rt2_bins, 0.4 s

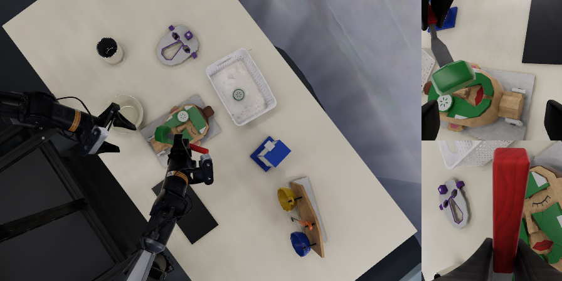R 312 -66 214, 46 46 -76, -44 -62 -64, 13. L 191 49 236, 40 -63 -66, -91 -20 -37, 75. Camera 348 -131 1175, 3 3 -100, 80 -60 0

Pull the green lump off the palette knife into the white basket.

0 105 125 123 152 176 106 255 128 128 128 128 128 128 63
